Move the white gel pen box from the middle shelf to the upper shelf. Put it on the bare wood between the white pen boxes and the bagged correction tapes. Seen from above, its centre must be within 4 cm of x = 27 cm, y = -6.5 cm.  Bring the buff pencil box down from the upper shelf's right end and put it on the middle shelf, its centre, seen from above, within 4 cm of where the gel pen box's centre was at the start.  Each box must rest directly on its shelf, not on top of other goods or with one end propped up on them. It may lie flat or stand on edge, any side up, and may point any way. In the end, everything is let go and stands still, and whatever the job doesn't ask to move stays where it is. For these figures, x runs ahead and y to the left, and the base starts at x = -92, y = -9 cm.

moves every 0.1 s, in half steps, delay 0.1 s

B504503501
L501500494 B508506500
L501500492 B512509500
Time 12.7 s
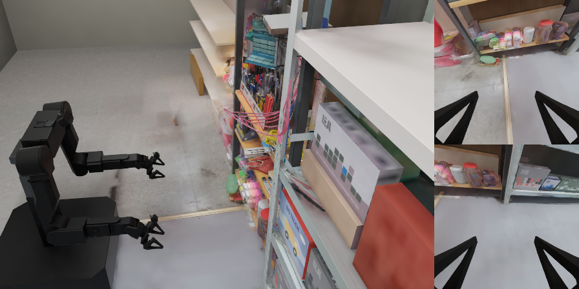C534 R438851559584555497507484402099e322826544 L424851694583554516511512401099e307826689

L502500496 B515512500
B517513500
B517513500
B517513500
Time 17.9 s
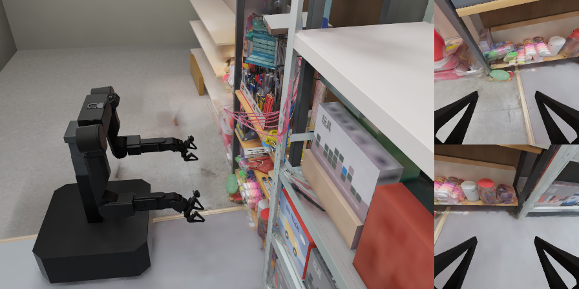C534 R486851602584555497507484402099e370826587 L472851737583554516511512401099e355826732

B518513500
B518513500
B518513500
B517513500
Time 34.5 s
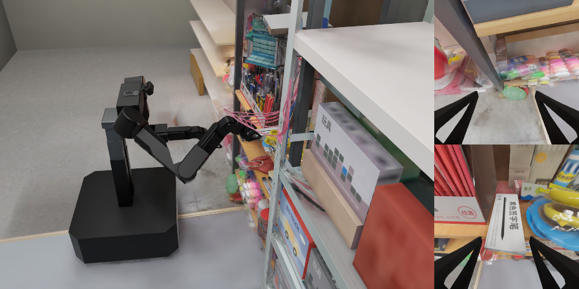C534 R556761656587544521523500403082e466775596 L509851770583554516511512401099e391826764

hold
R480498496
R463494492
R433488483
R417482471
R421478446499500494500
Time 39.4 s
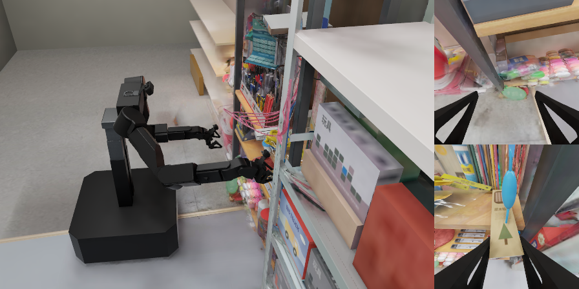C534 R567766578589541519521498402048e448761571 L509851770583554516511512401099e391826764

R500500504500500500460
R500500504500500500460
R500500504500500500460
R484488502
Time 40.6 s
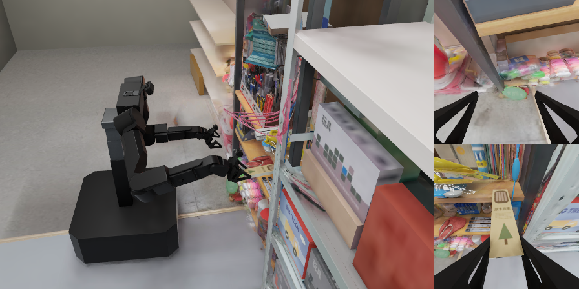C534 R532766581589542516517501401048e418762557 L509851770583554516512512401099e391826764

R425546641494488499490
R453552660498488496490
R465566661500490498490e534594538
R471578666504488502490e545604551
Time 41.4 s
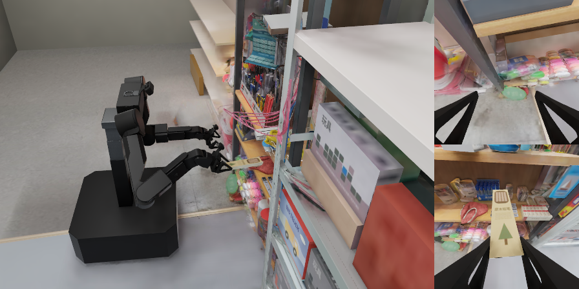C534 R519792631590542513516496401048e424789573 L509851770583554516511512401099e391826764

R484552655506492499490
R491550650504494498490
R497556646
R506560641
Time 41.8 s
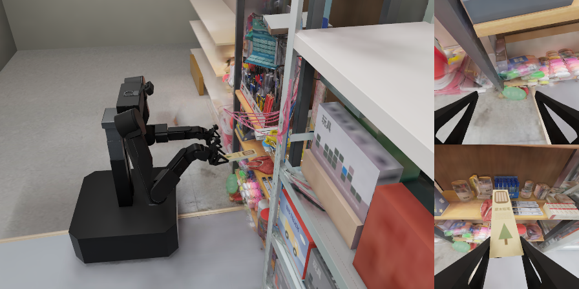C534 R516802661590540517520498402048e433804593 L509851770583554516511512401099e391826764

R508560642
R510554636
R513550630
R513542606
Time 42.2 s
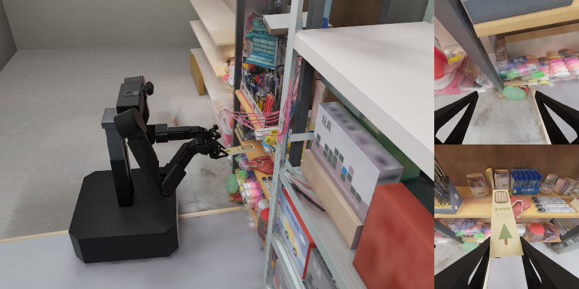C534 R517812689589541519520500402048e440813616 L509851770583554516511512401099e391826764

R511536586
R509524547
R509516527
R509504507
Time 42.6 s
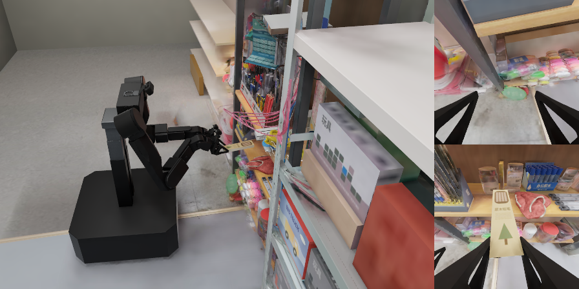C534 R518818702589542519521500402048e442816629 L509851770583554516511512401099e391826764

R508498503
R506494499
R504494498
R504496500
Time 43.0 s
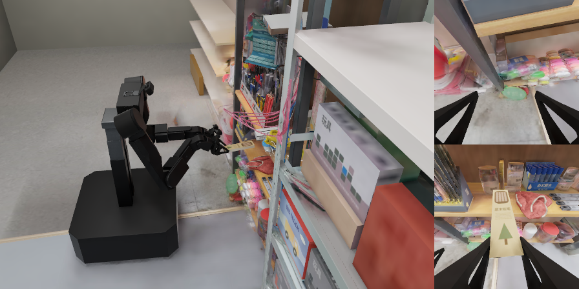C534 R518818702589542518520499402048e442816630 L509851770583554516511512401099e391826764

R504496500
R504498500
R502498500
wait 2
R517508506500502500490
R537516510500504500490
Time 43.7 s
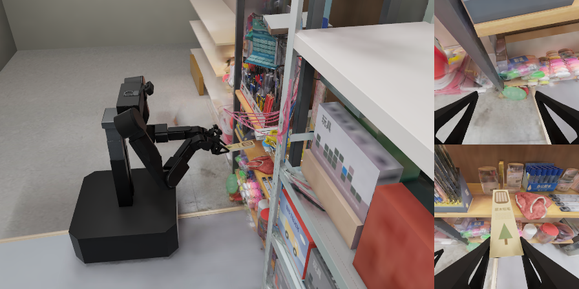C534 R519817702590541518520498402048e444815632 L509851770583554516511512401099e391826764

R561528516498510502490
R575536518498512504490
R579542512497512506490
R574544506498512504490
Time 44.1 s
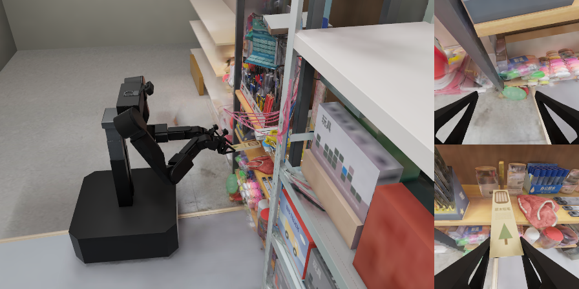C534 R532821708591540513516497401047e448813640 L509851770583554516511512401099e391826764

R553544497497510506490
R535542494497508508490
R527534493502506504490
R527532493
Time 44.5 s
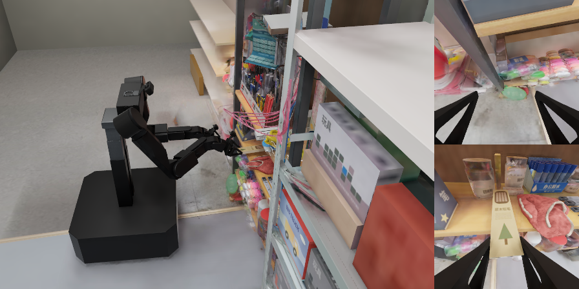C534 R540828709591540509512496401047e451810646 L509851770583554516511512401099e391826764

R521530494e514488505
R519528492e516488502
R515514490
R505512492
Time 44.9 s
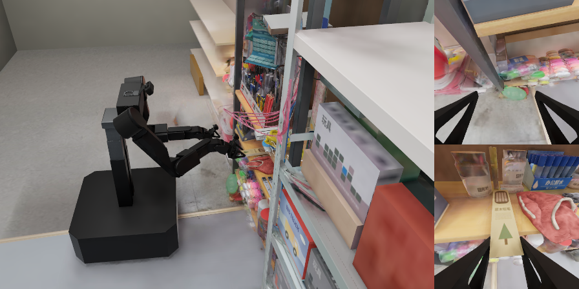C534 R544831709591541508510497401047e453809648 L509851770583554516511512401099e391826764

R499508494
R498506496
R498506496
R498506496
R498506496
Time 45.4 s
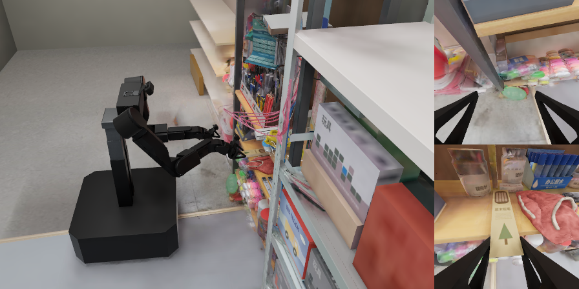C534 R544832709591541508510497401047e453808648 L509851770583554516511512401099e391826764

R498504498
hold
hold
hold
R498504498
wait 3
R500500498498500500531
R500500498498500500531
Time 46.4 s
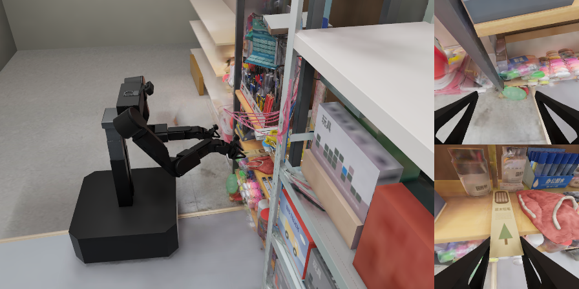C534 R544832709591542508510497401049e453808648 L509851770583554516511512401099e391826764

R500502498498500500527
R500502498500500500508
hold
hold
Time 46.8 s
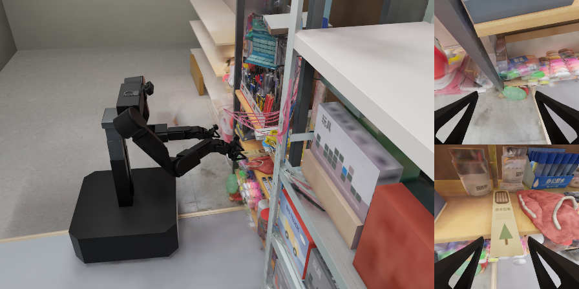C534 R544832709591542508510497401076e453809647 L509851770583554516511512401099e391826764

hold
R481494494
R459488490
R429476487
R408470490
R406458494504494498500
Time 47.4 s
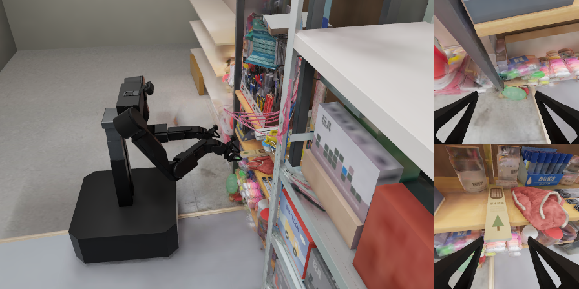C534 R533830703590544505508495400076e449812642 L509851770583554516511512401099e391826764

R414452495504494496500
R438456498505496494500
R453472503504496498500
R473488505
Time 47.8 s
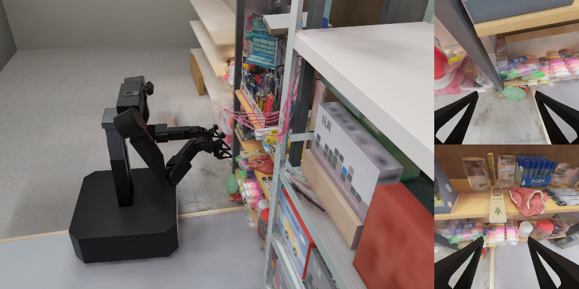C534 R522823701590543506509496400076e445814635 L509851770583554516511512401099e391826764

R487494505
R492500501
R494500501
R494500501
R494500503
R494500501
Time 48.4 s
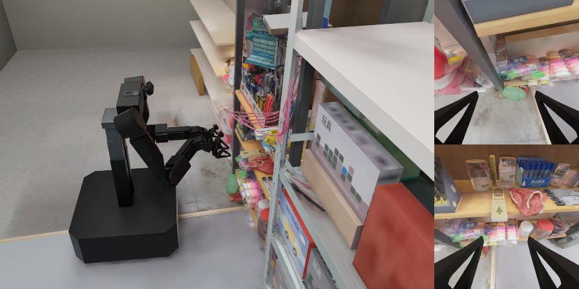C534 R521823702590543508510497401076e445815635 L509851770583554516511512401099e391826764

R496500502
hold
hold
hold
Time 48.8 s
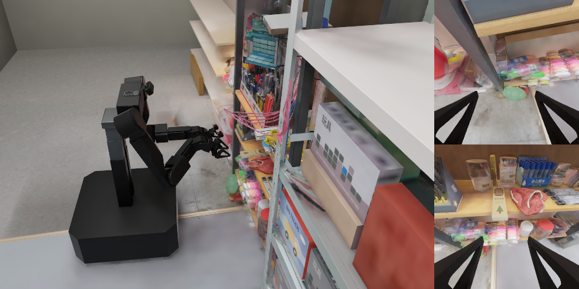C534 R520823702590543508510497401076e444815635 L509851770583554516511512401099e391826764

hold
hold
hold
hold
